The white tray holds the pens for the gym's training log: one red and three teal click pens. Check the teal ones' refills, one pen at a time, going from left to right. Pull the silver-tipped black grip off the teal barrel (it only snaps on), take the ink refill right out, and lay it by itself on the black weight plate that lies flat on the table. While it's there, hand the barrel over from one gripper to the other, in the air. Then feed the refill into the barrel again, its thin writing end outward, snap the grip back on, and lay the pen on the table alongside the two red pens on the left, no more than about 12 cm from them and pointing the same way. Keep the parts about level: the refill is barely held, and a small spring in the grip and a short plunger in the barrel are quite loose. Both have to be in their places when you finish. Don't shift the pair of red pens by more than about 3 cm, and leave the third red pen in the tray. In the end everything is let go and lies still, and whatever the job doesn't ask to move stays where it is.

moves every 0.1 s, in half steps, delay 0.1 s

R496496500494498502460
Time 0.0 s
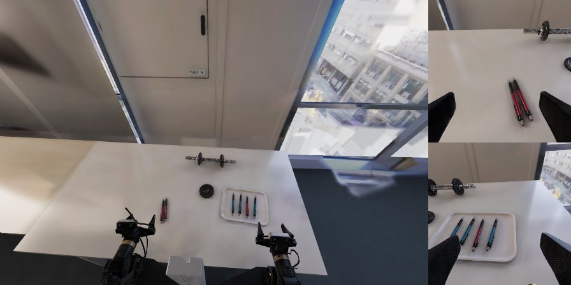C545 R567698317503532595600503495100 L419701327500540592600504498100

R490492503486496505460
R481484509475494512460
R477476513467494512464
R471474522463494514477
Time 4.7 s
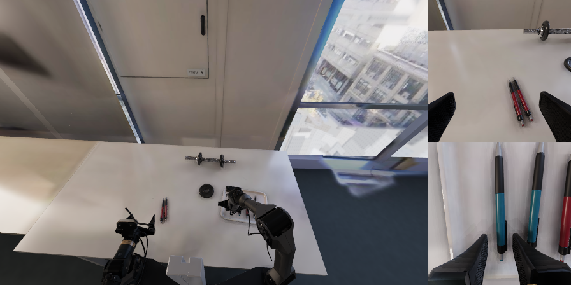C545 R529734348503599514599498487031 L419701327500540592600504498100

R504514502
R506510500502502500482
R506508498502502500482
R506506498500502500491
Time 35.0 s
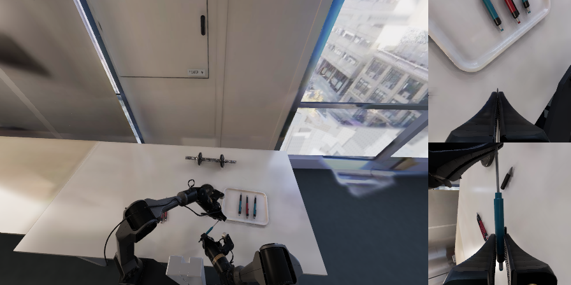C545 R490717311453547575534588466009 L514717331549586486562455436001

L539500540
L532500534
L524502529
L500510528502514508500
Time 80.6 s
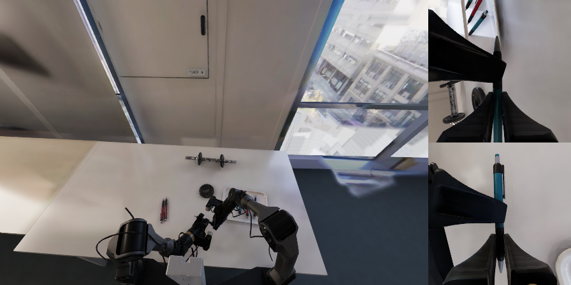C545 R501722325455586477534541585009 L494723329549554568478583449009

L486498507
L486498507
L486498507
L488498505
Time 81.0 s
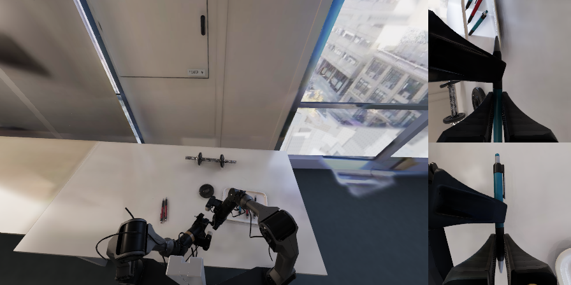C545 R501722325455587477534540585009 L493723329549554568478583449009

R504500500 L490500505
R506500498 L492500504
R506500498 L492500504
R506502498 L492502502
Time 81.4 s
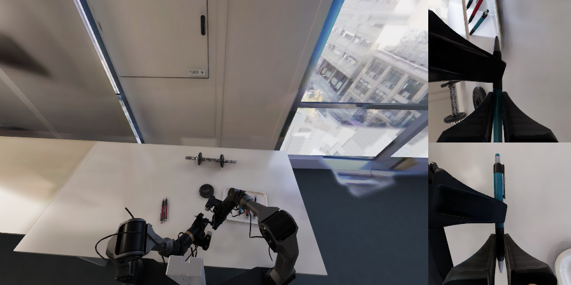C545 R501721325455587478534539585009 L493722329549554568479584450009

R504502498 L494502502
R504502498 L494502502
R504502498 L494502502
R504502496 L494502502
R502502496 L494502502
R502502496 L496502502
R502502496 L496502500
R504502498 L496502500
R504502498 L496502500
R502502498
R502502498500498500522
R502502498500498500522
R502502498500498500515
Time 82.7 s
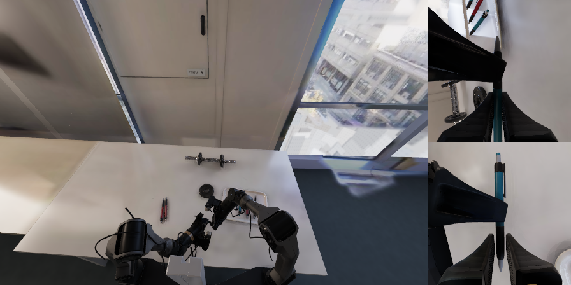C545 R501721325456587477532539586028 L492723329549554568477584450009

L504498502
L506498502
L504498502
L504498502
R504496504 L504498502
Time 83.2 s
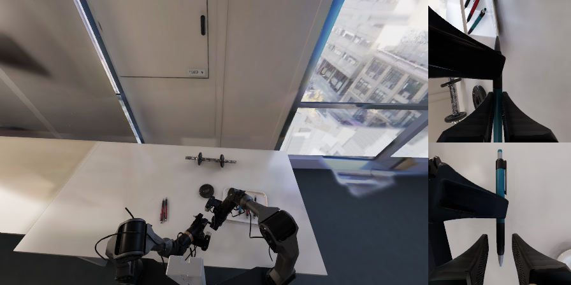C545 R501721325456587477532539586029 L492723329549554568477584450009

R506490504 L504498502
R512480507 L477504513492488499492
R517472509 L449512525484478501492
R515472511 L440516526482476501492
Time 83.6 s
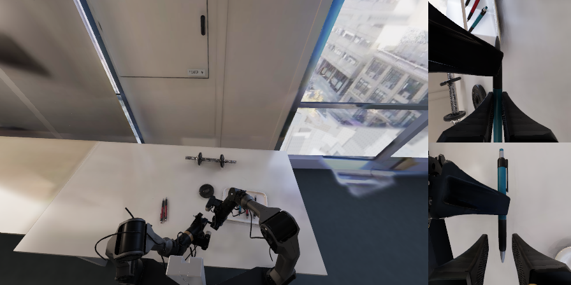C545 R502719325456587477532539586029 L490723331546556569480582447009

R513476513500508498500 L430514532480474501492
R511482515500514494500 L424512539480476499492
R511486517499518492500 L421508543478474499492
R509490515500516494500 L442508528484484501492
